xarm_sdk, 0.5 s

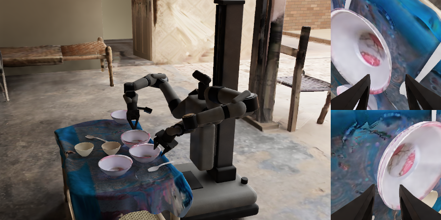R 411 -60 78, 4 50 -86, 8 86 51, 31. L 357 247 72, 33 -38 -86, -55 66 -51, 45. Base. Camera 786 1735 846, -28 -90 -34, -96 30 0
right.set_servo_cartesian([411.4, -59.7, 78.0, 149.6, -0.2, 174.7])
right.set_gripper_position(292)
left.set_servo_cartesian([356.8, 246.6, 71.6, -149.5, 0.5, -140.0])
left.set_gripper_position(423)
base.move(0.0, 0.0, 0.0)

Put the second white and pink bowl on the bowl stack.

right.set_servo_cartesian([403.2, -108.3, 112.0, 150.1, 0.4, 167.8])
right.set_gripper_position(304)
left.set_servo_cartesian([363.4, 240.8, 56.7, -149.3, 0.5, -139.7])
left.set_gripper_position(0)
base.move(0.0, 0.1, 0.0)
